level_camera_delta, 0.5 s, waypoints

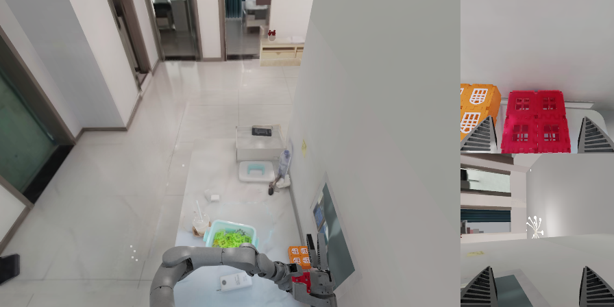R 283 825 379, 0 -41 91, 0 -91 -41, 119. L 297 1209 333, 64 77 2, 3 0 -100, 119. Camera 1292, -2 72 70, 100 2 0

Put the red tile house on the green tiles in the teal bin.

R500500500 L506497502500500500501
